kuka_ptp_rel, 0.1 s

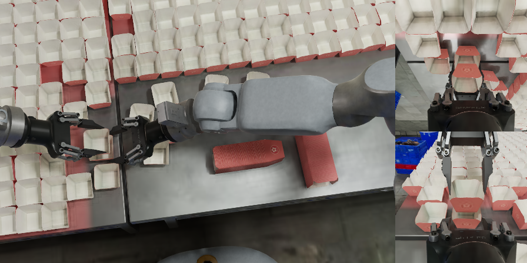R joints -3 74 -84 75 57 3 -17, 398 193 29, 0 83 -55, 100 0 0, 61. L joints 24 -19 43 -90 146 3 -56, 397 199 100, -1 -71 -71, 100 0 -1, 53. Camera 98 30 1031, 30 -4 -95, -14 -99 0

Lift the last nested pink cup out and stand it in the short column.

R: PTP_REL {A1 0.03, A2 0.01, A3 0.01, A4 -0.06, A5 0.05, A6 0.02, A7 -0.05}
R: GRIP(62.4)
L: GRIP(51.7)
